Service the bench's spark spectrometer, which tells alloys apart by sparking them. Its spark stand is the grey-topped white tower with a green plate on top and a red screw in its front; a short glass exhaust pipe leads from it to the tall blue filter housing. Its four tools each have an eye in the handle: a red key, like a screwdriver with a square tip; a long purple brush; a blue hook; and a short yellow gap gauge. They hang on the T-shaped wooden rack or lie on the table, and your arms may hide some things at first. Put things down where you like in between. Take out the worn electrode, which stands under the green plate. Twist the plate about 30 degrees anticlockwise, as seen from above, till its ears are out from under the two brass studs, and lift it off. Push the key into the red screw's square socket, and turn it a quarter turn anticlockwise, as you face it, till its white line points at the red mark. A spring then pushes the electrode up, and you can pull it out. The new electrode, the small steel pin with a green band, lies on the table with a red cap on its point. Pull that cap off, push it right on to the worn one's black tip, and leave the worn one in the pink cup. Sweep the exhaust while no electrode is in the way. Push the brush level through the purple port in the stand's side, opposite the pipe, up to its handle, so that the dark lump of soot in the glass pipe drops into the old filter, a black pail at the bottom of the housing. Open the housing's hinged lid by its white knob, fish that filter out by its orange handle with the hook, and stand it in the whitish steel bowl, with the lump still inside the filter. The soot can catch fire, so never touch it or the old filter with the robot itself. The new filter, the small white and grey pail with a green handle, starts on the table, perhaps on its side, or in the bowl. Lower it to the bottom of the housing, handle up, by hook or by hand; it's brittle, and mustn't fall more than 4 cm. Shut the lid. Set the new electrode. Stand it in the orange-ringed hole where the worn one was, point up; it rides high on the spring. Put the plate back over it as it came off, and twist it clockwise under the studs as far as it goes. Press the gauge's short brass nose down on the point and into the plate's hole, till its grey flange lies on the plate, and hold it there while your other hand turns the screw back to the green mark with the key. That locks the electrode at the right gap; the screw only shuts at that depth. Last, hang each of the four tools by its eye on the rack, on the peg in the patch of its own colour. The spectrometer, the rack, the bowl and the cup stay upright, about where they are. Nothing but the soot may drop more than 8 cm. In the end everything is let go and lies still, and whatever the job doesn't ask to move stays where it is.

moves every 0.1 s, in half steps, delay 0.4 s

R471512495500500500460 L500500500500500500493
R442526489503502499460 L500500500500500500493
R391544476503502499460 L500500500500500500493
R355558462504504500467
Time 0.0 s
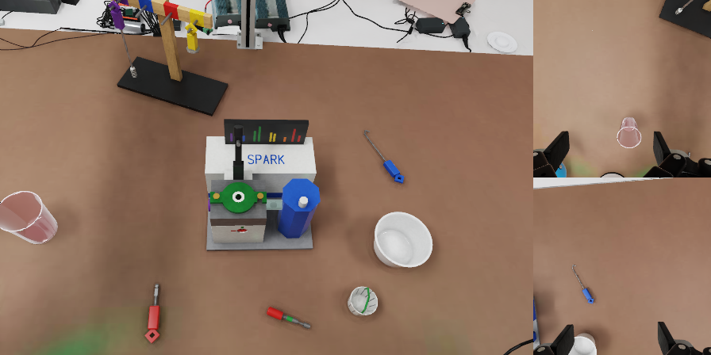C561 R629599390502600507600498495089e628552268 L373602387498600493600502503088e365554275

R333564440504502500482
R331564425503504502492
R335564413
R343564409
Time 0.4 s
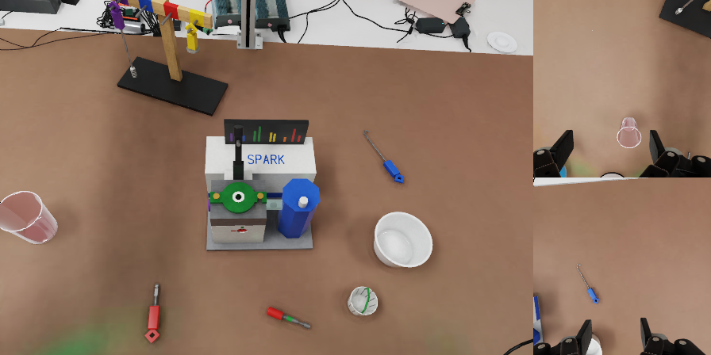C561 R617604390502600507600499496046e627552267 L373602387498600493600502503080e365554275

R346564406503504502500
R349566405502504504500
R349566405504504505500 L530514488502508497500
R350568408504504505500 L561526475504514493500
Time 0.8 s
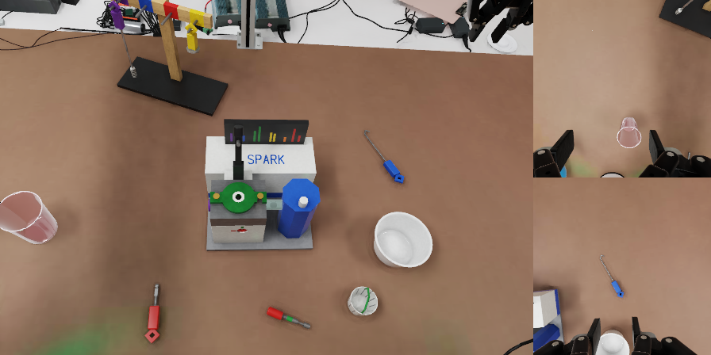C561 R593614382502600507600498496038e623551263 L373602387498600493600502503080e365554275

R359566409512504503500 L608544454506526490500
R367562406521502500500 L640554431509536489500
R370562406528502500500 L659558414510542490500
R373562403532500500500 L663560403512544488500
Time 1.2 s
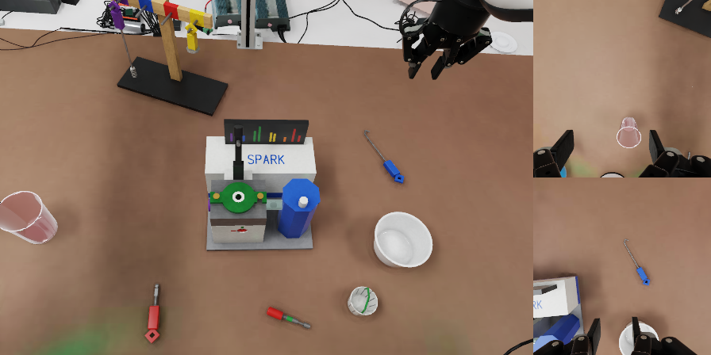C561 R568625370502600507600498497038e620550258 L374603387498600493600502502080e365554274

R373564403535500500500 L661560399512544488500
R372566405535498500500 L655562400512544488500
R372566405535498500500 L652562406513544489500
R368566409532498500500 L653562408513544489500
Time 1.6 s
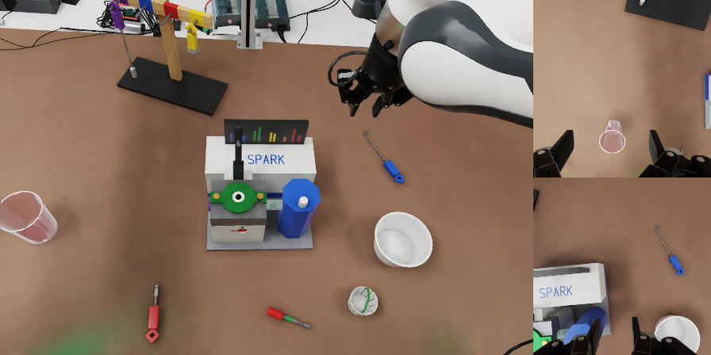C561 R543637357501599514600500497038e617550254 L395612381502600495599497487080e367552269

R367570411530498501500 L656564415513544489500
R364576412528498500500 L659566421513544489500
R360582411527498502500 L654568426513544489500
R353582410526498503500 L651570428514546492500
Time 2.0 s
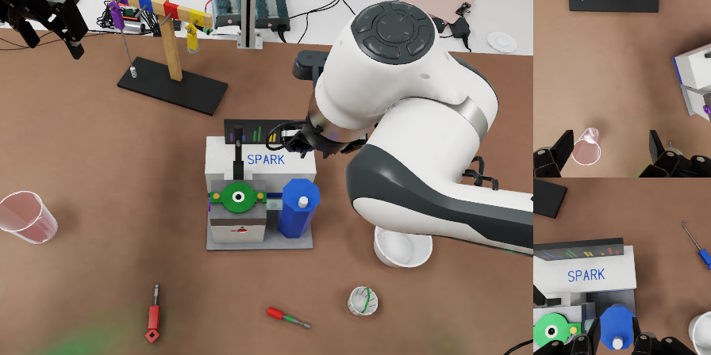C561 R520649339501594533600499499038e613550252 L424624367507600500593494463080e370550260

R347580409525498505500 L649574431514544492500
R347578409523498504500 L648580436515544495500
R346578406524498502500 L649584439514542496500
R348580407526500503500 L650588441514542496500
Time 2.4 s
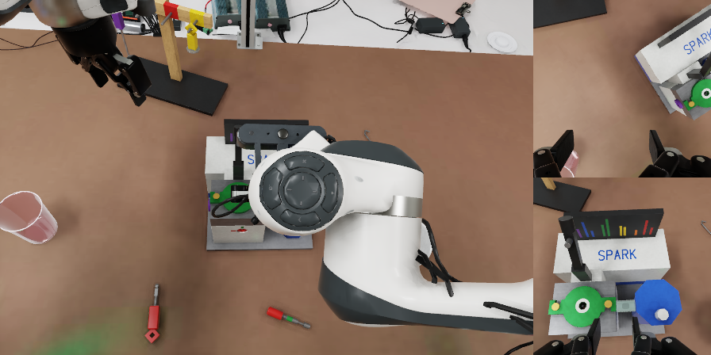C561 R502660323501587549600498502038e606553259 L449634356511599505582494444080e373550258

R352584405527500502500 L646594444514542496500
R357586400529502503500 L640598447513540498500
R369586403526502503500 L609586455510532499500
R378582408526502503500 L586572464508524498500
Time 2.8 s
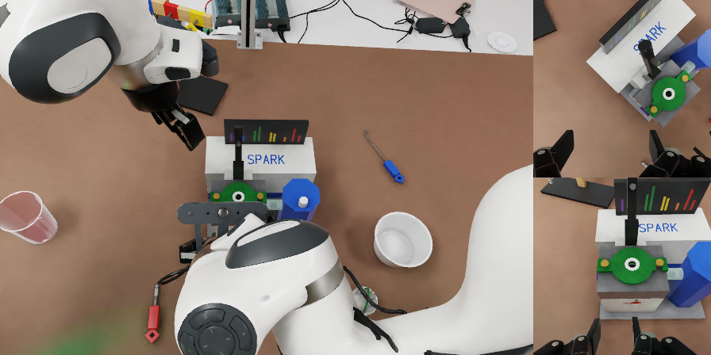C561 R482672307498580560600498505038e590563269 L472646344515598508569496427080e378552261

R396574421523502504500 L553538485505514499500
R408564431520502505500 L530512501505506499500
R427552446518502506500 L516494509
R442540457515502506500 L512488512
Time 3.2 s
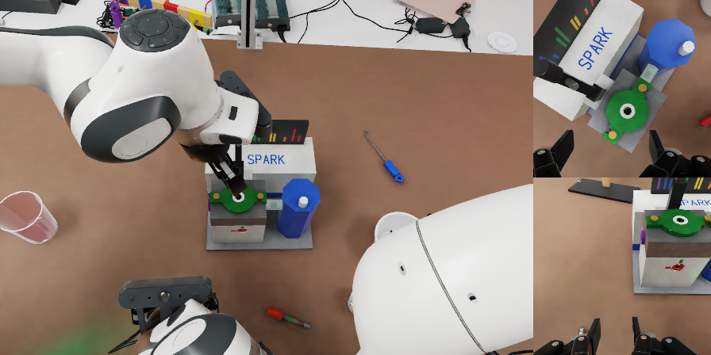C561 R466684291497572569600498507038e572576269 L488659335518598510555498416080e383554268

R461520480510504506500 L510488510
R474504497508504507500 L508490509
R482492508506504506500 L508490509
R486486513504504505500 L508490509
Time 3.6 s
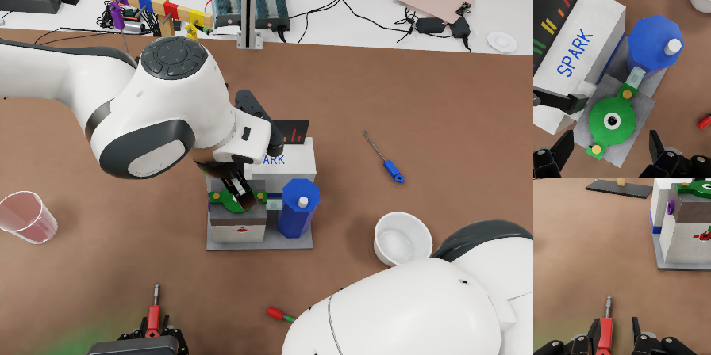C561 R455696278495566575600498509038e559590262 L492664333519598510551498414080e386556271

R488486512504504505500 L508492507
R491488508505504503500 L506494506
R493490508 L505496503
R494492506 L505496503
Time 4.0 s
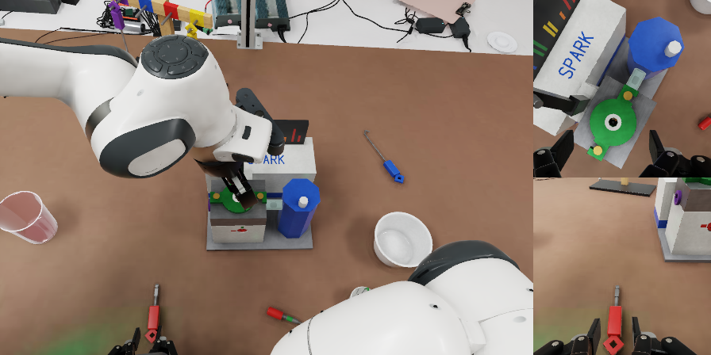C561 R452699275495564576600498508038e556595259 L492663334519598510551499414080e386556271

R493492505 L505496503
R493492505 L505496503
R493492505 L505496503
R493492505 L505496503
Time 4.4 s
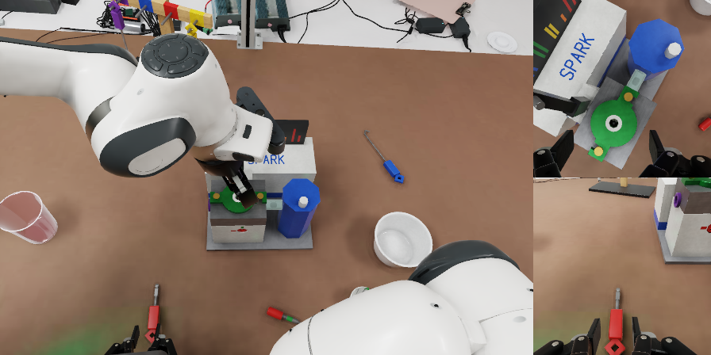C561 R452698276495564577600499508038e556595259 L492663334519598510551499414080e386556271

R493492505 L505496503
R493492505 L503498502
R492494502
R493498500
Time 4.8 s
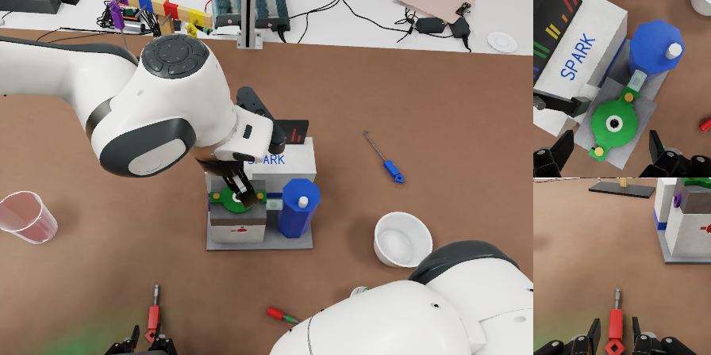C561 R452698276495564577600499508038e556595259 L492663334519597511551500414080e386556271

R495500497 L498502503
R497502498
hold
hold
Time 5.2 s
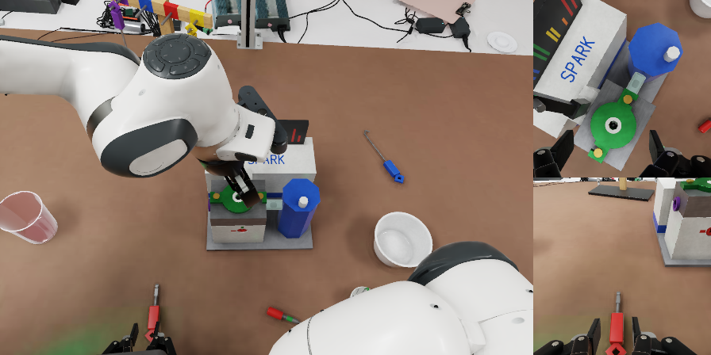C561 R451697276495563578600499507038e556596258 L493662334519597512551500414080e386556271

hold
hold
R494520510500500504500 L499522502
R490542522499500506500 L495542504
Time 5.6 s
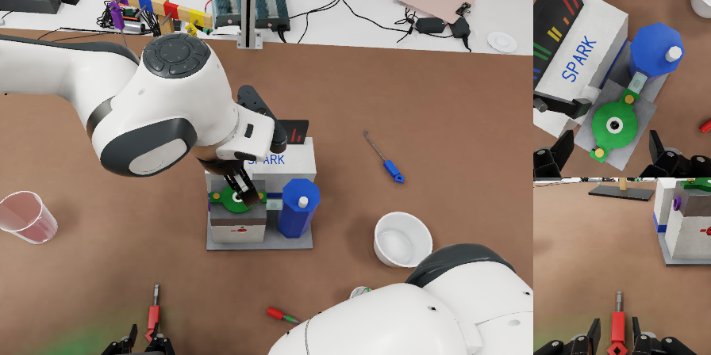C561 R451697276495563578600499507038e555597258 L493662335519597512551500414080e386556272

R490566533497502505500 L497554505
R489578535495500504500 L498560503
R488576532494500503500 L497554501
R488554521494500503500 L497536498
R489540515495500501500 L496528495
R488532512495498501500 L494524494
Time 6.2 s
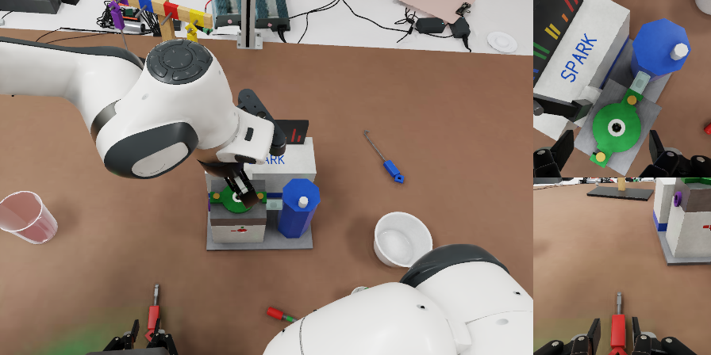C561 R451702279495562579600501505038e554599259 L492666336519598512551501414080e387557273

R489522507496498502500 L494518494
R491522508496496502500 L494522494
R492520507496496502500 L493524496
R492518507494496503500 L493524496
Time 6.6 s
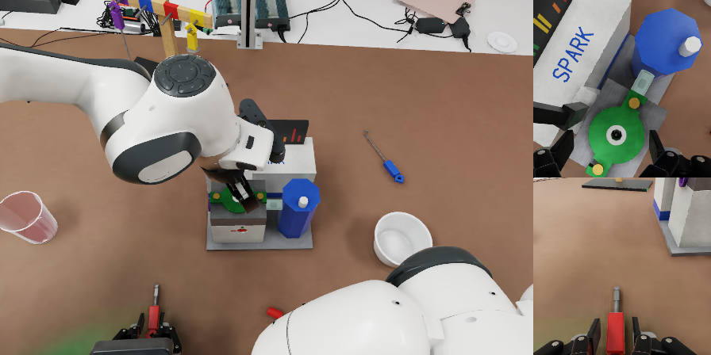C561 R451710283496562578600501504038e552604260 L493673336519598511551500414080e389559277

R495512504495498501500 L493524496
R499506502496498500500 L494522494
R502502501498500496500 L494522494
L494518494
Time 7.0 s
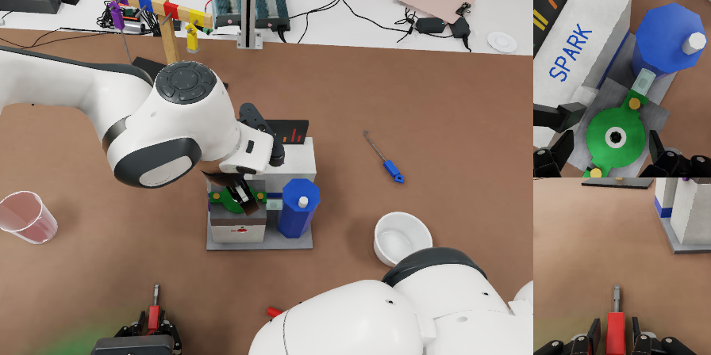C561 R450713285496562578600501504038e552606260 L493676336519598511551500414080e390560278

L496510495
L499504495
R503502499 L499500495
R503502499 L499500495
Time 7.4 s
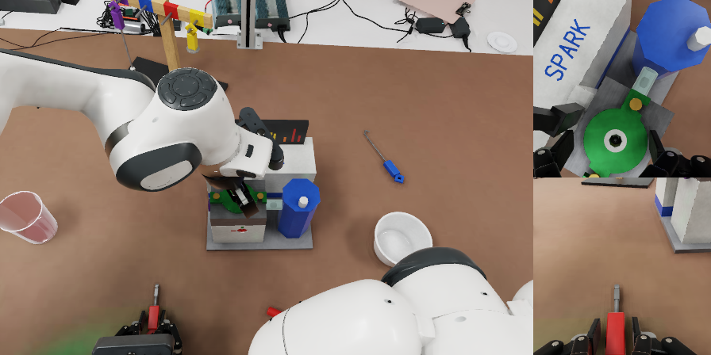C561 R450713285496562578600501504038e552606260 L493678336519598511551500414080e391561279

R504502498 L498500496
R504502498 L496500495
R505502499 L496500495
R504502498 L496500495
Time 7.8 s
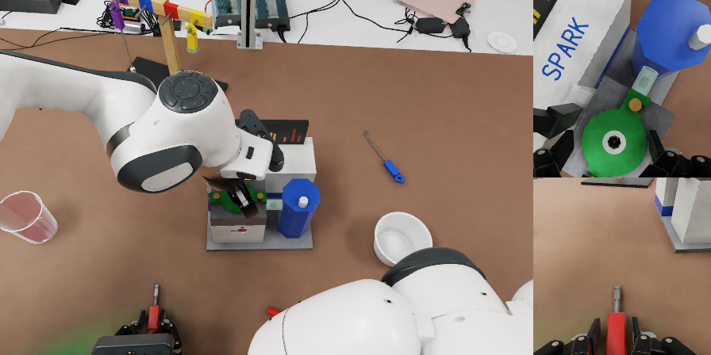C561 R450714285496562578600501504038e552606260 L493679336519598511551500414080e391561280

R505500499 L496500495
R504500498 L496500495
R504500498 L496498495
R504500498 L495498497
R505502499 L495496497
R505502499 L494496499
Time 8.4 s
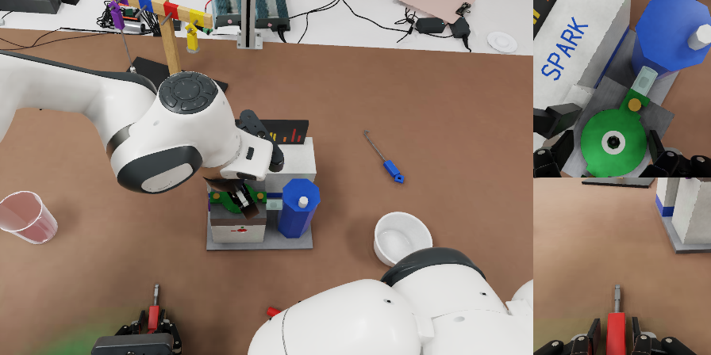C561 R450714285496562578600501505038e552607260 L493679336519598511551500414080e391561280

R505502499 L494496499
R505502499 L494496499
R505502499 L494496499
R504500498 L494496499
